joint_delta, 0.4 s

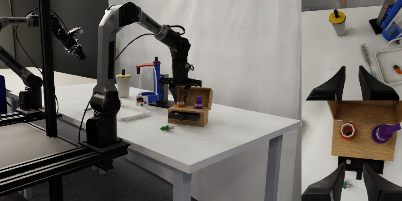R joints -12 97 -65 14 51 -45, 356 -288 110, 23 16 -96, 51 -86 -1, 33. L joints -7 48 -46 -1 49 2, 245 278 248, 67 -4 -74, -9 -100 -3, 25. Camera -523 -1103 349, 65 73 -20, 75 -66 0

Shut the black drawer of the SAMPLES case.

R470474536455521529501 L500500500500500500501
